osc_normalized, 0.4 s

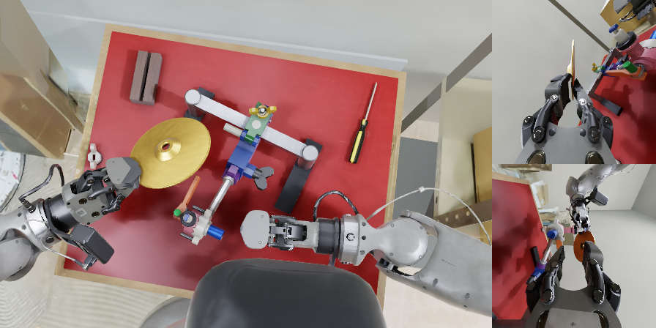R 247 35 214, -6 100 -1, 0 1 100, 35. L 310 217 246, 57 -81 10, -40 -39 -83, 4. Camera 179 26 1255, 16 2 -99, 13 -99 0

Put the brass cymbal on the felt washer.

[0.000, 0.000, 0.000, 0.000, 0.000, 0.000, 0.40, -0.183, -0.070, 0.067, 0.160, -0.321, -0.272, 1.00]
